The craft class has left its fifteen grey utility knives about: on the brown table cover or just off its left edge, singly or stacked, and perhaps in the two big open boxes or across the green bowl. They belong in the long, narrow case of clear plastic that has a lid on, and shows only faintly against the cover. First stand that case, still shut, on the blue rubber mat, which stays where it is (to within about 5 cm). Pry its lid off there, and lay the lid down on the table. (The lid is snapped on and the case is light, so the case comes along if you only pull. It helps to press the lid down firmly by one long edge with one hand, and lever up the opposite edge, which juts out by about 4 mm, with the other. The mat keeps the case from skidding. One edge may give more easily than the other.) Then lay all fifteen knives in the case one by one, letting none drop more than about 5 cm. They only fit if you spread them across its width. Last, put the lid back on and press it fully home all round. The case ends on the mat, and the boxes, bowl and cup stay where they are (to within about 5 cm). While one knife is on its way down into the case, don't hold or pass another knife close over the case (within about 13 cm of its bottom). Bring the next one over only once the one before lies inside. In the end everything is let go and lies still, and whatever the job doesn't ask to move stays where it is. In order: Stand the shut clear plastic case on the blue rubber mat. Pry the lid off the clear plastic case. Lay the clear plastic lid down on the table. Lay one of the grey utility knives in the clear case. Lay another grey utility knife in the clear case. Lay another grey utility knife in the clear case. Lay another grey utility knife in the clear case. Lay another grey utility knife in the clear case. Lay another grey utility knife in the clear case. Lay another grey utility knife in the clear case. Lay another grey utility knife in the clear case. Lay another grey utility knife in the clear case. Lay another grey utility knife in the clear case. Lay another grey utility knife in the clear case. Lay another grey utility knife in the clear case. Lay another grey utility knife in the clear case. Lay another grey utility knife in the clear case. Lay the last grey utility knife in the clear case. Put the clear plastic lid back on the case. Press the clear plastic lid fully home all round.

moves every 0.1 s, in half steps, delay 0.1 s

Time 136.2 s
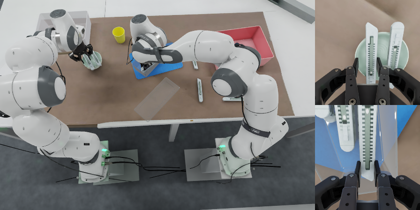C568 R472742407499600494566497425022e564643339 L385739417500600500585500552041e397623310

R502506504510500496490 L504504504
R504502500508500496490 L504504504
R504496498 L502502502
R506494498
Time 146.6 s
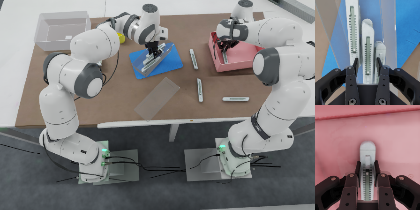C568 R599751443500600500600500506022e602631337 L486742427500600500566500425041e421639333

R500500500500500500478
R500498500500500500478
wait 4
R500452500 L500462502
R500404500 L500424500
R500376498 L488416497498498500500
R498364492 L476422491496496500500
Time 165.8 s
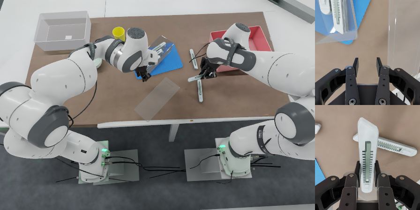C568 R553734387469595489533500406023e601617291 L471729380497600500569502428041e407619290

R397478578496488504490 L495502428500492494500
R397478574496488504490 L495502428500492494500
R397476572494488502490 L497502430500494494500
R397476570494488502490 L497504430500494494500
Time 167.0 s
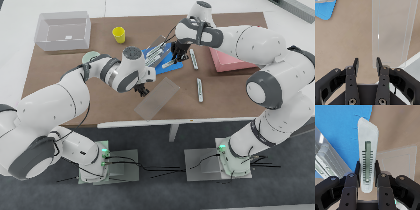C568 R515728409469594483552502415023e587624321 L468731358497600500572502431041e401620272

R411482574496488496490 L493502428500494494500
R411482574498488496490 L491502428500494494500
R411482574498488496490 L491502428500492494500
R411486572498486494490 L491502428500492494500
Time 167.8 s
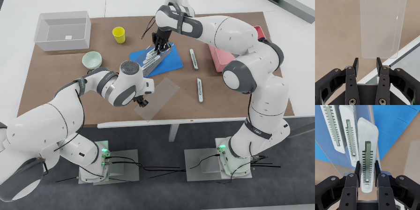C568 R491726423472593478565502424022e576638340 L467733344498600501575502434041e394622260

R470540539498498494490 L487502425498494496500
R485538527500500494490 L489502427498494496500
R491528520 L489502429498492494500
R495514518 L491502440498494494500
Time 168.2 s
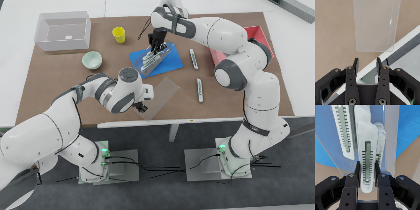C568 R487733427472593476566500425022e572645346 L466733337498600501575502434041e391624255

R493510520 L490500452498494494500
R493510518 L492500462498496496500
R493514518 L493500466498496496500
R495518518 L495500470498496496500
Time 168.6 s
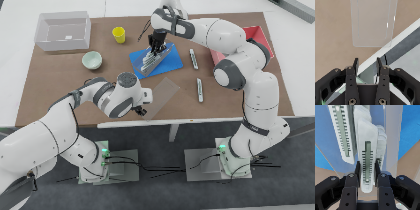C568 R486736427473593476566500425022e571646347 L465734333498600501576503435041e388626252

R495520516 L497502470496496496500
R497520516 L497500472496496496500
R497516514 L497500472496496494500
R497510514 L499500472496496494500
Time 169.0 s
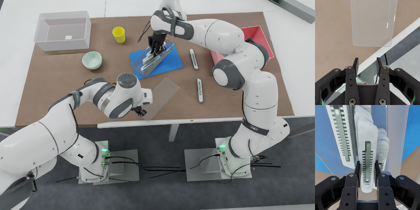C568 R486738427472593476565500424022e571647348 L465734333497600502576503435041e387626251

R497504512 L499500474496496494500
R497500512 L497500478
R497500512 L495498486
R499500512 L496498492
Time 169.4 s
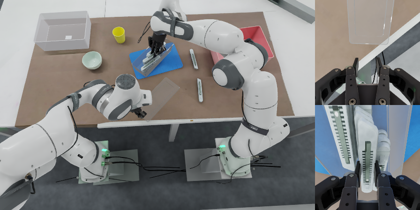C568 R486739427473593476565500424022e571648348 L465734330499600500577500436041e386627250

R497498512
R498498510
R498498510
R498498508
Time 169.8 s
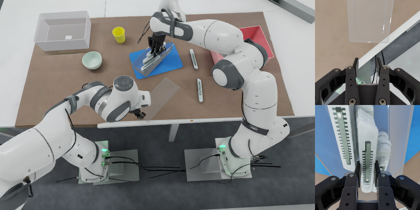C568 R486739428474594477566500425022e570648348 L464733329500600501577500437041e384629248

R498500506
hold
hold
hold
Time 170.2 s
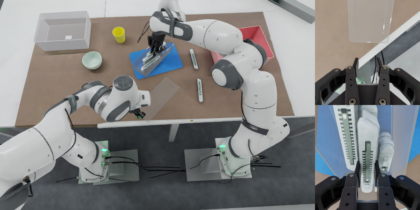C568 R485739429474594478566501425022e570648348 L464733329501600501577500437041e384629248

R502500496
R504498496
R504498496
R504498496
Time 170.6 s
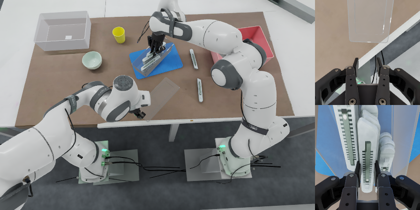C568 R485740429474594478565500424022e570649348 L464733329500600500577500437041e384629248

R502498498
L504500502
L504498504
L504498504
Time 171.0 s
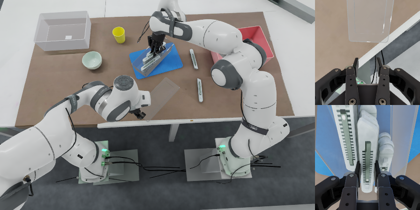C568 R486740429474594478566500424022e570649348 L464734329500600500577500437041e385628248

L502498504
hold
hold
hold
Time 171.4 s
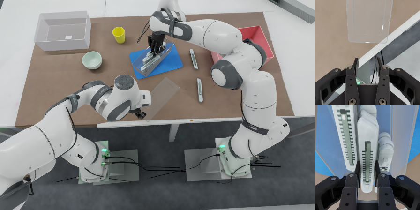C568 R486740429474594478566500424022e570649348 L465734329500600499577499437041e385628249

hold
R500498498500500500519
R500498498500500500519
R500498498500500500519
R500498498500500500513
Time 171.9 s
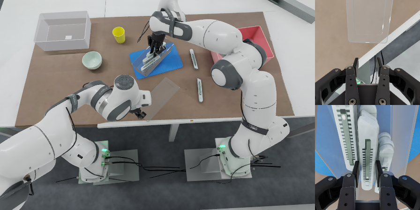C568 R486740429474594478566500425034e570649348 L465734329500600499577499437041e385628249

hold
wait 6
R510460494
R518420489
R541420474504490498500
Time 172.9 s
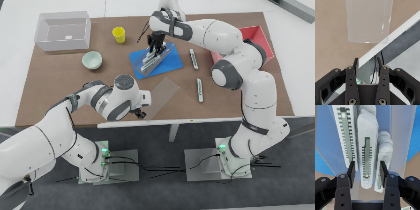C568 R486738429474594477566500425041e570648348 L465734329500600499577499437041e385628249

R562434463508478496500
R580468451510472496500
R591498442510466496500
R597514436510466496500
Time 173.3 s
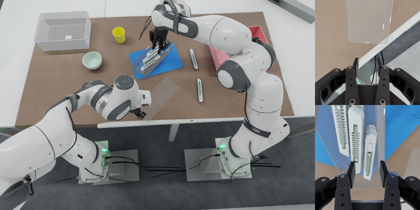C568 R492727425478595478571500430041e574641342 L465734329500600500577500437041e385628249

R597518438512466497500
R595518440514468499500
R595516440516466499500
R595514440516466499500
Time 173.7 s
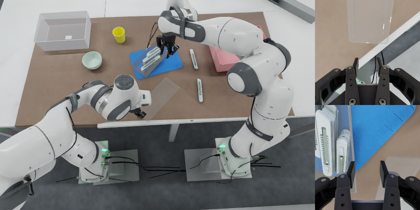C568 R505728417485597479581500441041e579633334 L465734329500600500577500437041e385628249

R595514438516466499500
R593514440516466499500
R593514440516466499500
R593514442516466499500
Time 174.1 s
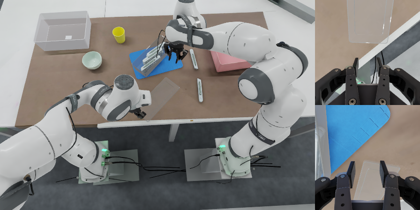C568 R517729409490598482589501454041e584626324 L465734329500600500577500437041e385628249

R593514442516466499500
R593514442518466501500
R592512444518466501500
R594512444518466499500
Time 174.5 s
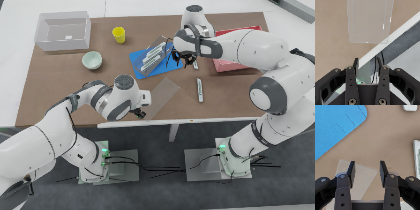C568 R529731401494599486595501467041e589621314 L465734329500600500577500436041e385628249

R595510442516466499500
R592510444516466499500
R592510444518466499500
R590518448518464497500
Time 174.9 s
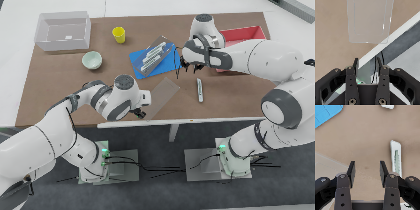C568 R541732393498600491598501482041e595618302 L465734329500600500577500436041e385628249

R588522448520462497500
R572536457516470499500
R557548466512480501500
R539558482508488502500
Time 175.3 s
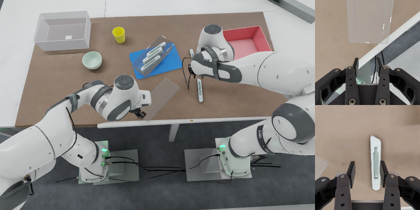C568 R552736385501600496600499495041e599617292 L465734329500600500577500436041e385628249

R524562493506490502500
R516552503506492502500
R510548508504492502500
R505546512504494500500
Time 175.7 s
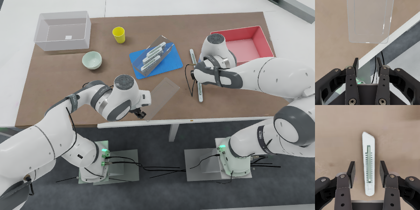C568 R555743382500600498600500497041e600617291 L465734329500600500577500436041e385628249

R505538514504494500500
R503536514502494500500
R503534512502494500500
R503532512502494502500
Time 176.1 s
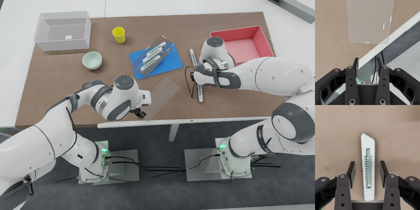C568 R555747382501600498600499497041e599617293 L465734329500600500577500436041e385628249

R503532512504494502500
R503534512504494502500
R504534510504494500500
R504528510502494500500
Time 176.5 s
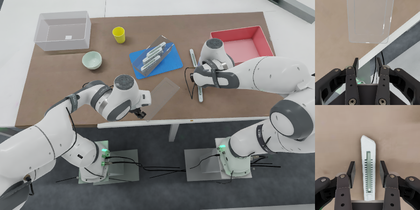C568 R555749382500600499600500497041e598617295 L465734329500600500577500436041e385628249

R504522510502494500500
R503516512502494500500
R503514512504494502500
R501512512504494502500
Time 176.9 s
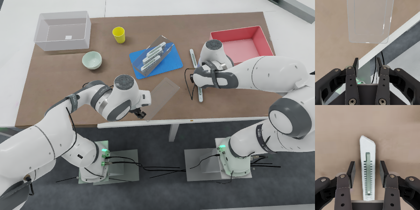C568 R555751382501600498600499498041e598617296 L465734329500600500577500436041e385628249

R503512512504494502500
R504512508
R502510506
R500506502
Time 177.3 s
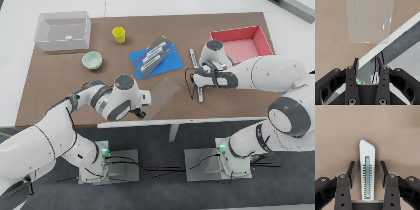C568 R556752383500600500600500499041e597617297 L465734329500600500577500436041e385628249

hold
hold
hold
hold
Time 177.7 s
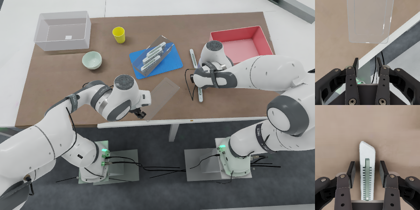C568 R556753384500600500600500501041e597617298 L465734329500600500577500436041e385628249

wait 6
R500496500500502500460
R500496500500502500460
R500496500500502500460
R500496500500500500474
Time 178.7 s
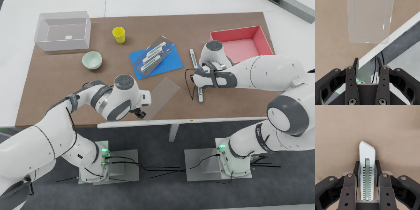C568 R556753384500600500600500500024e597617298 L465734329500600500577500436041e385628249

R500496500500500500478
R500496500500500500478
R500496500500500500478
hold
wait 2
